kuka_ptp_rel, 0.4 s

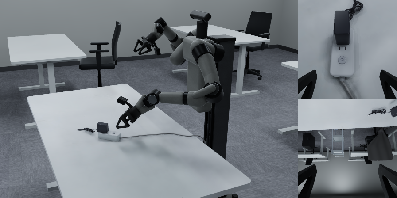R joints 52 71 126 -141 9 -68 -71, 277 -247 378, 76 3 -65, -2 100 2, 89. L joints -17 52 -37 -120 46 37 4, 479 105 90, 59 -45 -67, -60 -80 0, 89. Camera 885 1715 826, -31 -89 -34, -95 33 0

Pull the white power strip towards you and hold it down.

L: PTP_REL {A1 -0.20, A2 -0.98, A3 -0.25, A4 1.27, A5 -0.70, A6 -0.20, A7 -0.56}
